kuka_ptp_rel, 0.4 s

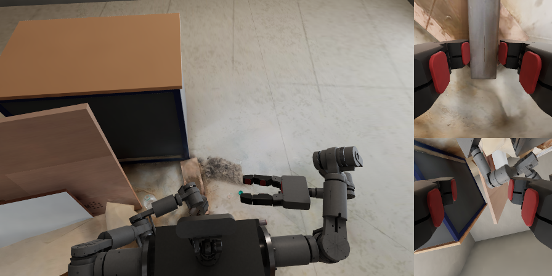R joints 4 72 45 90 -98 -123 -157, 312 -201 485, 20 96 -17, -86 26 43, 106. L joints -112 -113 158 -59 -10 85 -32, 367 48 33, 5 -4 -100, -64 -77 0, 56. Camera -98 4 1619, 53 -3 -85, -7 -100 -1

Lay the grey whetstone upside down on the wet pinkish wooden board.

L: PTP_REL {A1 1.60, A2 -1.18, A3 -2.79, A4 0.68, A5 3.01, A6 0.13, A7 2.35}
L: GRIP(16.3)
